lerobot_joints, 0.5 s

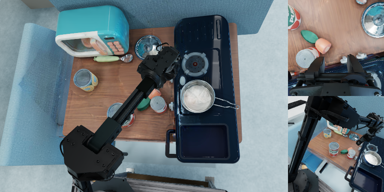R joints -25 31 -13 18 75 71, 382 -126 106, 3 26 -96, 98 -18 -2, 42. Camera 162 -243 747, 23 23 -94, 11 -97 -21
{"j1.pos": -24.6, "j2.pos": 30.7, "j3.pos": -13.0, "j4.pos": 17.8, "j5.pos": 75.4, "j6.pos": 70.7, "grip.pos": 80}

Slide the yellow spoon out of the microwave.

{"j1.pos": -14.3, "j2.pos": 50.1, "j3.pos": -36.5, "j4.pos": 31.2, "j5.pos": 81.5, "j6.pos": 71.0, "grip.pos": 82}
